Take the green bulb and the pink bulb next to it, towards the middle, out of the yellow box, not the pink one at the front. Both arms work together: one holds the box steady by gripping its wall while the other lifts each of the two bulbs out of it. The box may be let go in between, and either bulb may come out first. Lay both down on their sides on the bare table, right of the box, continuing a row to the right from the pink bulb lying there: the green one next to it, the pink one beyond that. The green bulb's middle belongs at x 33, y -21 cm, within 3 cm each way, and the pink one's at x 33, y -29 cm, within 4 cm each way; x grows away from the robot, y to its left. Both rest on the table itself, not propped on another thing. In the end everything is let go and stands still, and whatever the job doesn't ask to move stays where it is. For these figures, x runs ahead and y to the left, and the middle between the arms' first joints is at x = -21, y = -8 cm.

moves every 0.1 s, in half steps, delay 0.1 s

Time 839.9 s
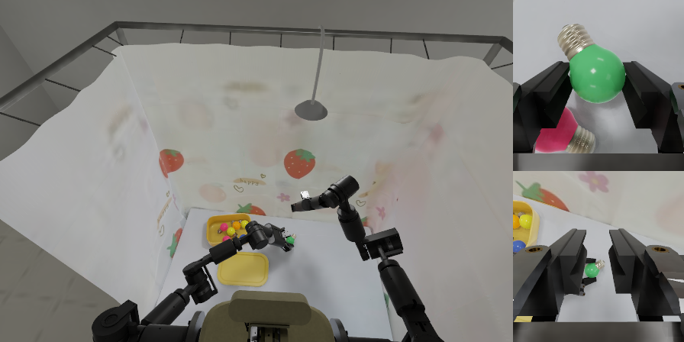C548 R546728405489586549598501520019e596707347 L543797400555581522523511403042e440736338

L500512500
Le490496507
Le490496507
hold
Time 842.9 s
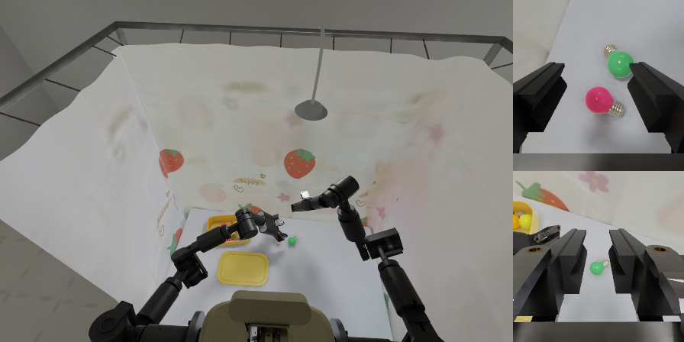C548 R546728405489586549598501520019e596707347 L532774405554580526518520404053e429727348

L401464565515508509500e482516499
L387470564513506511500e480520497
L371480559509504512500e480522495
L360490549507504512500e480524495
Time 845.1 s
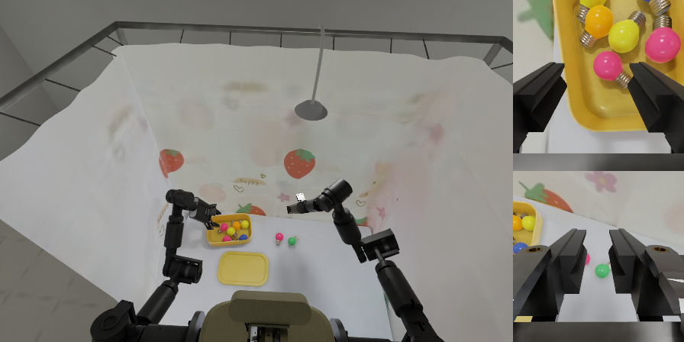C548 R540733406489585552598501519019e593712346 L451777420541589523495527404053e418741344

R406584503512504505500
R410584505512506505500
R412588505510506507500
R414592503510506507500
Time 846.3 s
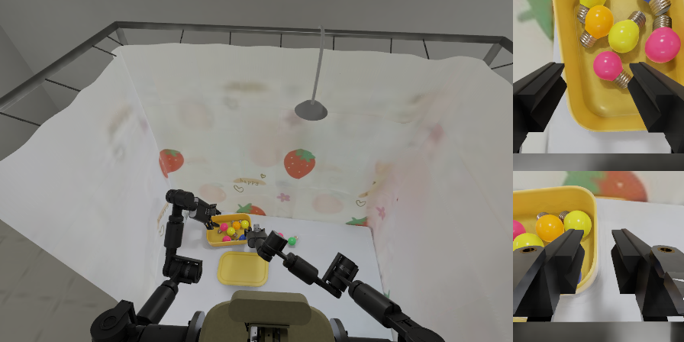C548 R494781409486570570599511509023e571739326 L451777420541589523495527404053e418741344

hold
hold
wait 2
R499518514500502500496 L502514498498490500500
R495536526 L502528496498482500500
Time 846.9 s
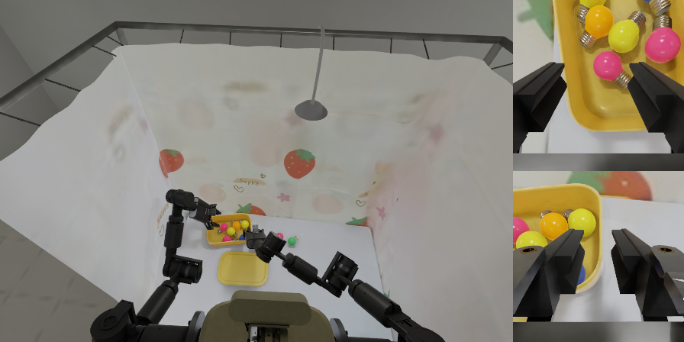C548 R493782409486570570599511509023e571738327 L451778420540589523496526404053e418742343

R496542530500500500495 L502538492498480500500
R493540528 L501542490498476500500e496540466
R495536524 L500534492500482500500e489532473
R495530520 L500524494500490500500
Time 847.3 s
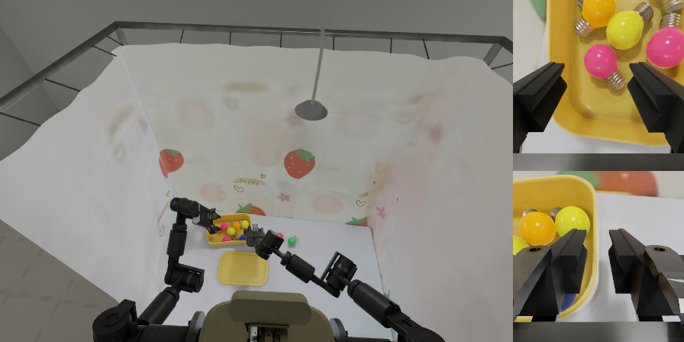C548 R493790416487570570599510509019e569737326 L451785419536589527512525404053e419748338

R497526516 L500510498500494500500
R497522512
R498512506500500500495e500490508 Le478502501
R498502502500500500495e502490508 Le474502501
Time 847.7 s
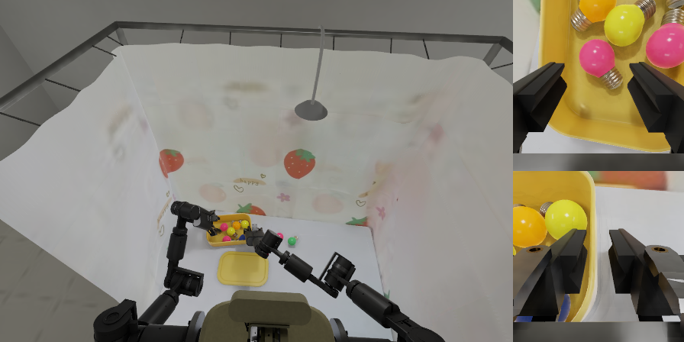C548 R493796418487570570599510508018e567736326 L451787418535589529515525404053e418750336

R498498502500500500494
R500498500500500500495
R500498500500500500495
R498500500500500500495
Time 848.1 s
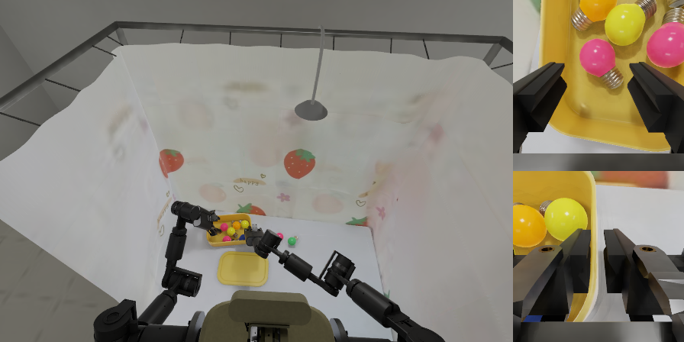C548 R492796419487570570599510508008e567735326 L450787418535589529515525404053e416750336

R500500500500500500495
hold
hold
hold
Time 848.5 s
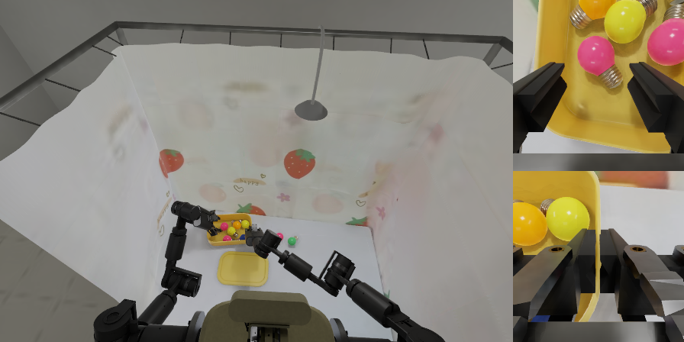C548 R492796419487570570599510509002e567735326 L450787418535589529515525404053e416750336

hold
R500500500500500500507 L510512507500506500500
L521522515500510500500
L521526513500506500500
L515526511
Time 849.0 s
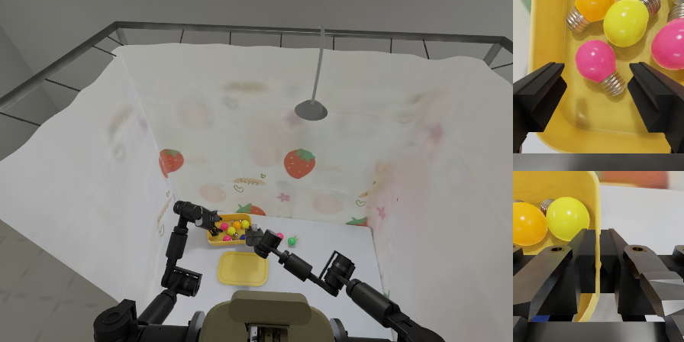C548 R492796419487570570599510509002e567735326 L453791420536589528512525404053e416750336

L511526509e484502499
L510526507e482500501
L508526506
L510524505
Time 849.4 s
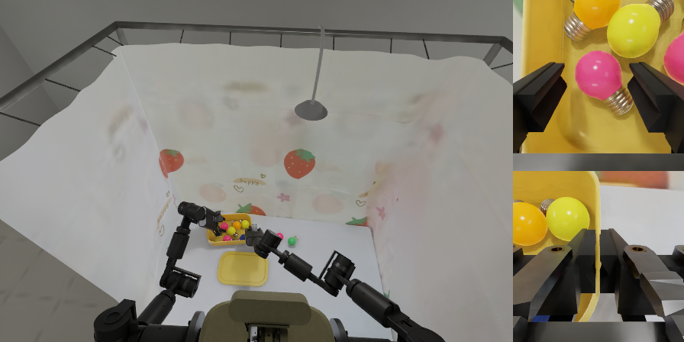C548 R492796419487570570599510509002e567735326 L456795422537589528511525404053e414750336

L506514504500502500495
L500506502500502500495
L500500500500500500494
L500500500500500500494e488498503
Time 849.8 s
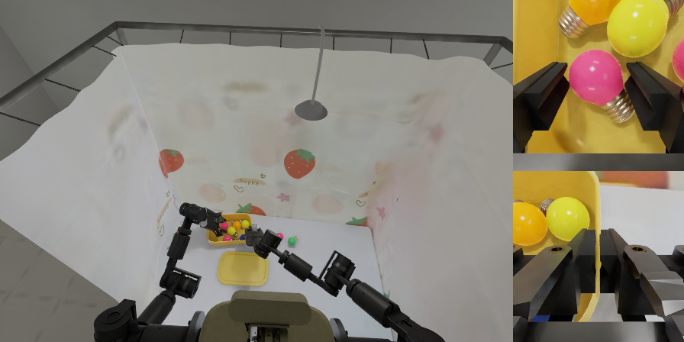C548 R492796419487570570599510509002e567735326 L457798423537589527511525404048e414750336

L500500500500500500494e488498503
L498500500500500500494
L500500500500500500494
L502500500500500500495
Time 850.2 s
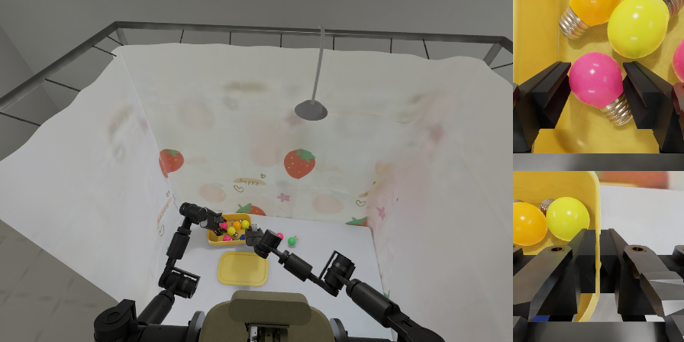C548 R492796419487570570599510509002e567735326 L457798423537589527510525404043e413750336

L500480500500500500495
L500460500500500500507
L502444500
L504438498
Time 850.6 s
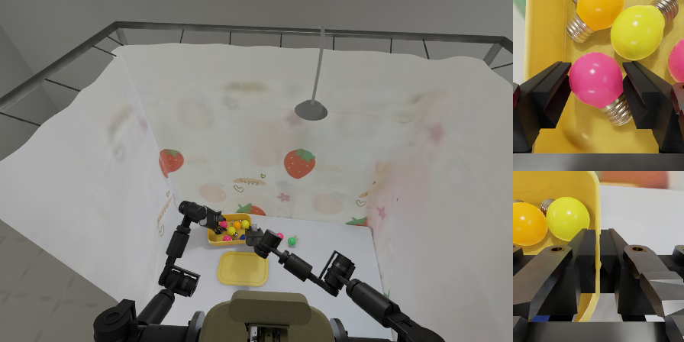C548 R492796419487570570599510509002e567735326 L456793423536589528511525404043e413748338

L508436492
L511434485e493476518
L511450487e491480515
L508468492
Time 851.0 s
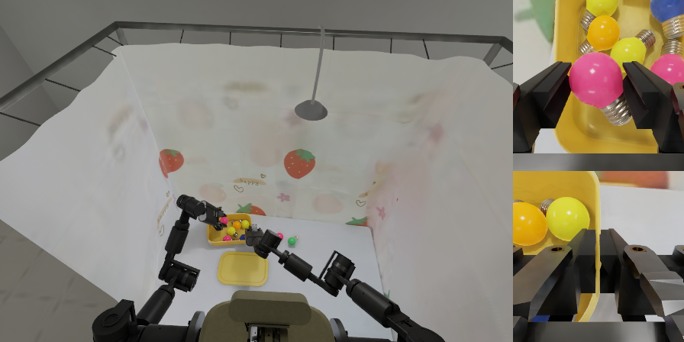C548 R492796419487570570599510509002e567735326 L459780420537589527511525404043e414744341

L504486496
L502494500
hold
hold
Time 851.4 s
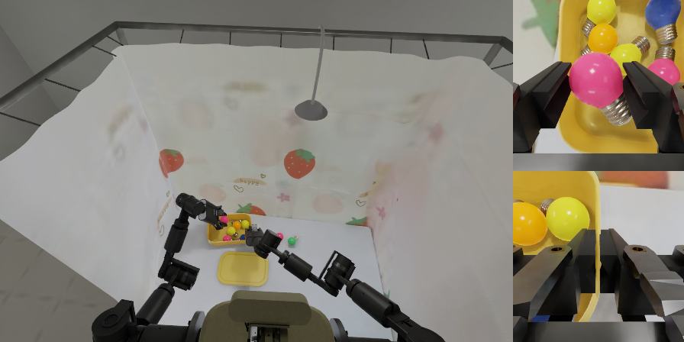C548 R492796419487570570599510509002e567735326 L459777420537589527511525404043e413743342

hold
hold
R500500500500500500519
R500500500500500500519
R500500500500500500515
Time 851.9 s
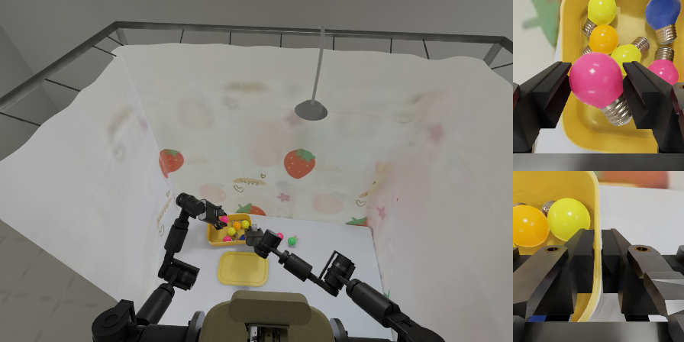C548 R492796419487570570599510508011e567735327 L459777420537589528511525404043e413743342

hold
R501474490
R503446480 Le484498503
R517424477498498500500 Le482496503
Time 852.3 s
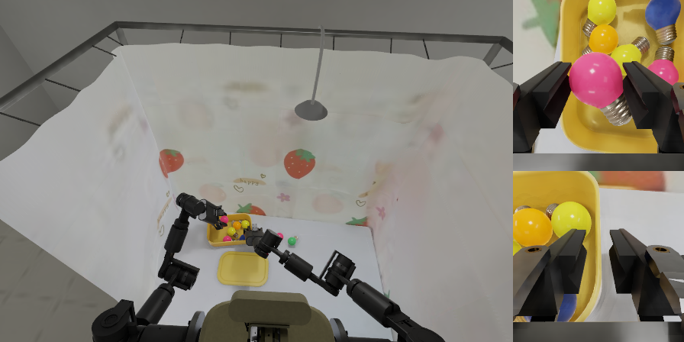C548 R492792417486570570599511508019e569735327 L459777419537589527511525404043e413743342

R529414478
R558408491494496496500 L532500494498496494500
R580408500490494493500 L563498489495492488500
R594406505490496493500 L599494485493490482500
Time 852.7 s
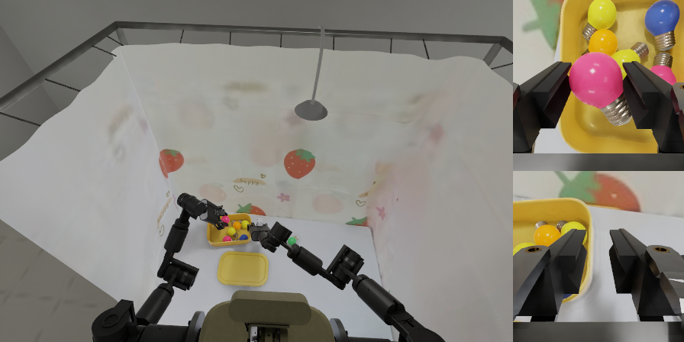C548 R500774413486573567599509511020e576732333 L463777419538588527514524404043e414743342

R592406505488494493500 L625496481491488478500
R593406507488494495500 L633496479491486476500e537506488
R593406507490496495500 L631494479491486476500e529506486
R592406505490494493500 L631498477491488476500
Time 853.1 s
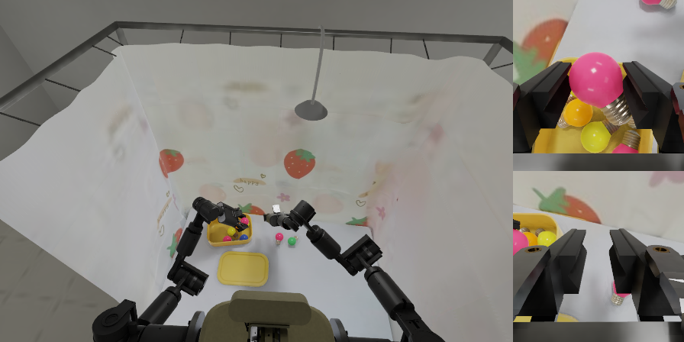C548 R520755414487579559599505515020e587722341 L489775416549583526527514405043e424744339

R590404503488494493500 L633500477493488476500
R586408505488496495500 L633502477493488478500
R584412506490496495500 L633504477491488478500e531498486
R562434503494496496500 L633504477491488478500e526494491
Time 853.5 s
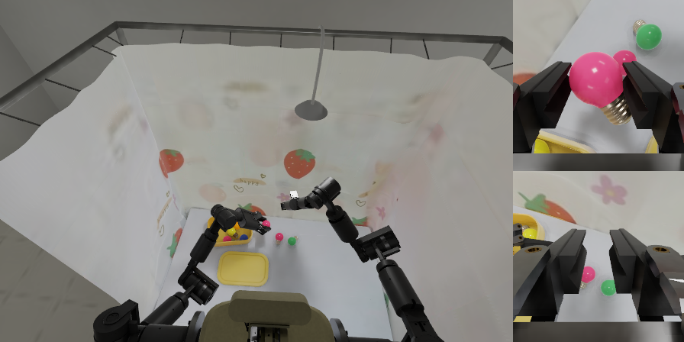C548 R538735415489585552598501519020e596708347 L517775411561575527538503407043e435745335

R540456502496498498500 L629508477493488480500
R518482501 L631508477493488480500
R504494500 L629512477493490480500e505468522
L621522480493490482500e505458526
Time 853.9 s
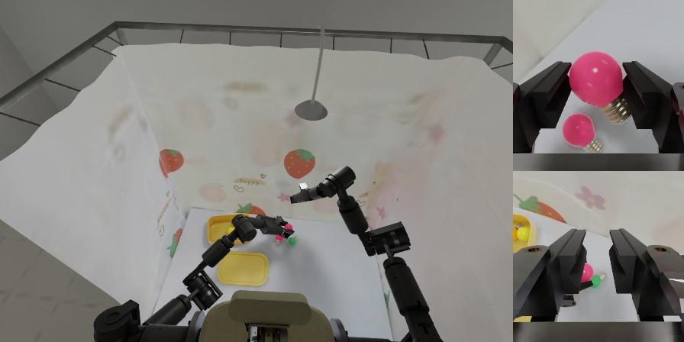C548 R546727415489586550598500521020e599700348 L545777407568567529546491412043e440742334

L611528484493492484500
L574552492495494490500
L542570500498496494500
L516574501
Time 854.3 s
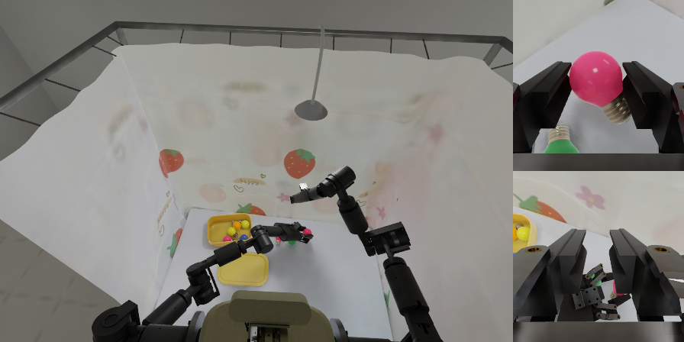C548 R546727415489586550598500521020e599700348 L566784403573561530549484414043e444734337

L502566506
L496550504e511474509
L492534506
L492520506
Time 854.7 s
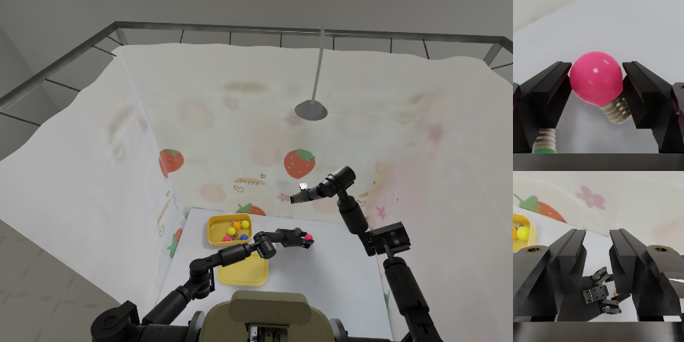C548 R546727415489586550598500521020e599700348 L568795403574561530549484414042e446730338

L494510502e500492504
L494508502
L492506504
L490508505
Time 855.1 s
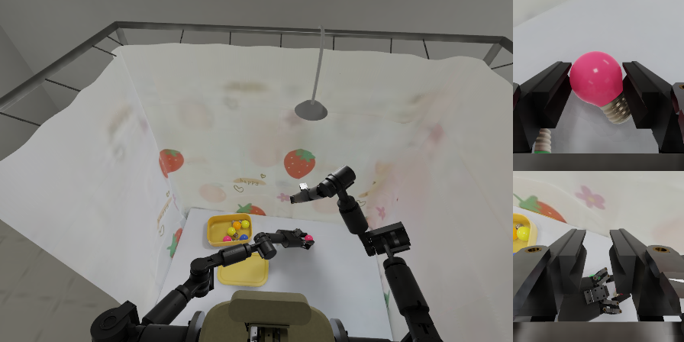C548 R546727415489586550598500521020e599700348 L568796403574560530549483414042e447729339

L490508505
L494506504
L496504502
hold
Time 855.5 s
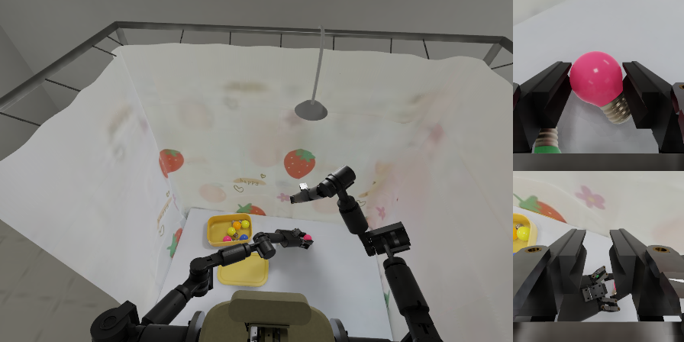C548 R546727415489586550598500521020e599700348 L567797404573561530549482415042e446729339

hold
L500500500500500500514
L500498500500500500512
L500500500500500500509
